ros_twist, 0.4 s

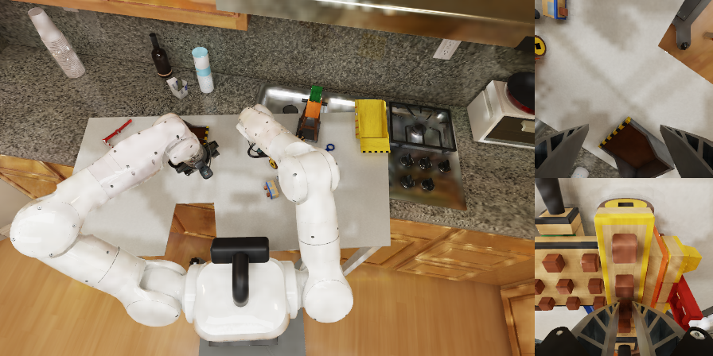R 557 -155 118, 30 -40 -87, 80 60 0, 13. L 418 138 225, 33 -5 -94, -52 83 -22, 66. Camera -117 -39 1085, 48 -3 -88, -3 -100 2

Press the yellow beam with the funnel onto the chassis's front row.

right_twist: {linear: {x: -0.005, y: 0.003, z: -0.033}, angular: {x: 0.01, y: 0.03, z: 0.00}}
right_gripper: {position: 0.000}
left_twist: {linear: {x: 0.000, y: 0.000, z: 0.000}, angular: {x: 0.00, y: 0.00, z: 0.00}}
left_gripper: {position: 0.067}
